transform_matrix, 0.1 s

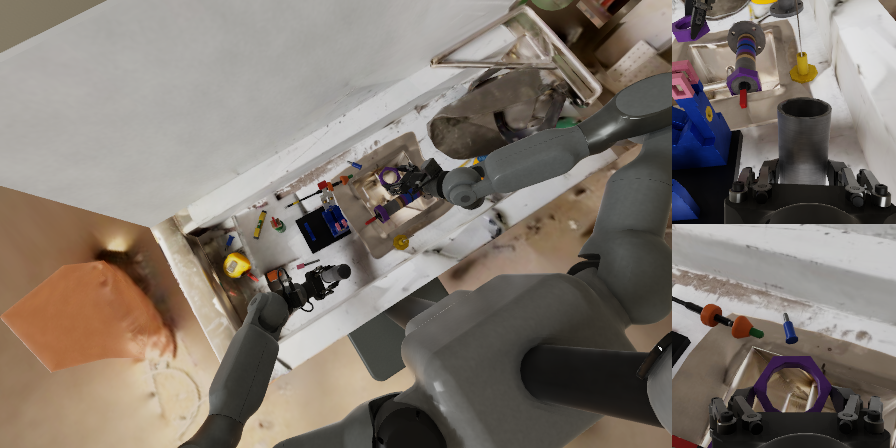R 460 -153 113, 55 21 -81, 36 -93 0, 76. L 278 175 101, 0 -72 -69, -99 11 -11, 48. Camera 264 182 1069, 16 -9 -98, -52 -85 0
right matrix: 0.755 0.361 0.547 0.460 0.295 -0.933 0.208 -0.153 0.585 0.005 -0.811 0.113; gripper: 0.076
left matrix: -0.155 -0.988 -0.005 0.278 -0.680 0.110 -0.725 0.175 0.716 -0.109 -0.689 0.101; gripper: 0.048

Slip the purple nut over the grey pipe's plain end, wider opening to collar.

right matrix: 0.670 0.561 0.486 0.432 0.457 -0.828 0.325 -0.119 0.585 0.005 -0.811 0.135; gripper: 0.034
left matrix: -0.077 -0.997 -0.012 0.274 -0.533 0.051 -0.845 0.132 0.843 -0.059 -0.535 0.095; gripper: 0.003
